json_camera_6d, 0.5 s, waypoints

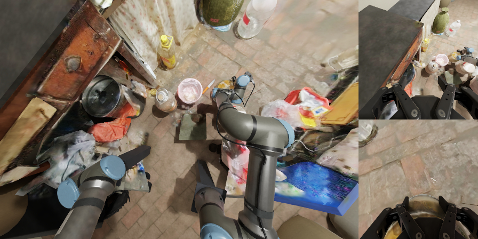R 536 -329 943, 38 -23 89, 52 85 0, 84. L -460 -87 232, 21 -43 88, 96 23 -12, 88. Camera 1097, -12 -5 -99
{"right": {"position": [0.536, -0.329, 0.943], "rotation": [0.761, -0.471, -0.446, 0.525, 0.851, -0.004], "gripper": 0.084}, "left": {"position": [-0.460, -0.087, 0.232], "rotation": [0.155, -0.873, -0.462, 0.965, 0.235, -0.119], "gripper": 0.088}}

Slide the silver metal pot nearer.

{"right": {"position": [0.507, -0.311, 0.947], "rotation": [0.733, -0.518, -0.441, 0.574, 0.819, -0.008], "gripper": 0.084}, "left": {"position": [-0.460, -0.087, 0.232], "rotation": [0.155, -0.873, -0.462, 0.965, 0.235, -0.119], "gripper": 0.088}}
